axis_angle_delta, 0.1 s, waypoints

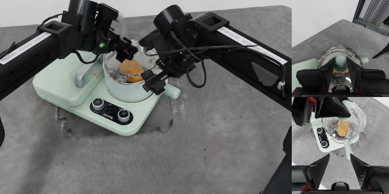R 341 -105 185, 33 24 -91, 59 -81 0, 61. L 458 -38 200, 40 -70 -59, -81 -57 12, 30. Camera -152 -9 763, 61 -7 -79, -11 -99 0

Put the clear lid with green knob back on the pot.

right position: 0.0 0.0 0.0; rotation: 0.98 0.12 0.18 0.3; gripper: 6.2
left position: 0.0 0.3 -1.3; rotation: 0.43 0.89 0.15 0.2; gripper: 0.0
